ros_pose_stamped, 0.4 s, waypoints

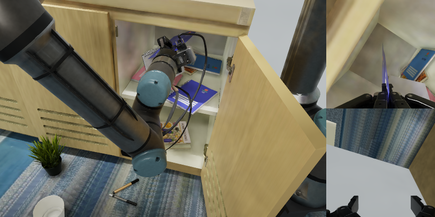R 364 -852 870, 47 -2 -88, 2 100 -1, 88. L 399 -144 675, 95 -31 -10, -24 -48 -85, 3. Camera -326 -4 1006, 77 -13 -63, -11 -99 6
right_pose: {position: {x: 0.3640, y: -0.8519, z: 0.8698}, orientation: {x: 0.010, y: 0.970, z: -0.009, w: 0.241}}
right_gripper: {position: 0.0876}
left_pose: {position: {x: 0.3987, y: -0.1438, z: 0.6747}, orientation: {x: -0.584, y: 0.457, z: -0.630, w: 0.231}}
left_gripper: {position: 0.0027}

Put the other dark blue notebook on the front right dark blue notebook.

left_pose: {position: {x: 0.3292, y: -0.2369, z: 0.6841}, orientation: {x: -0.621, y: 0.460, z: -0.611, w: 0.171}}
left_gripper: {position: 0.0000}
